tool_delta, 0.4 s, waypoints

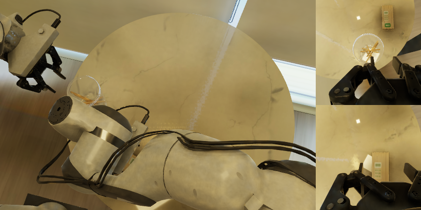R -85 980 158, 36 92 -15, -51 6 -86, 87. L -286 863 352, 41 89 -21, -53 4 -85, 44. Camera 1099, 0 95 32, 100 0 0

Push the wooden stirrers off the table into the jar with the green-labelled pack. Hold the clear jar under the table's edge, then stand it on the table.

R514504502498502500501 L501513490497499496501
